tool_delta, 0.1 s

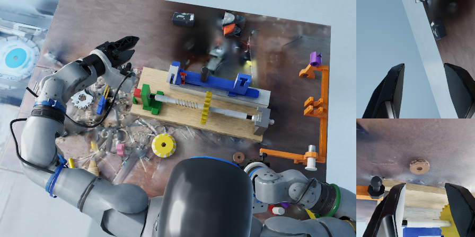R 159 802 148, -10 89 45, -99 -5 -13, 42. L -107 689 406, 65 38 66, -34 92 -19, 41. Camera 859, 0 95 31, 100 0 0

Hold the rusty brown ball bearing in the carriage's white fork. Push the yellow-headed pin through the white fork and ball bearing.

R505498505502500491499 L506530480480508512501
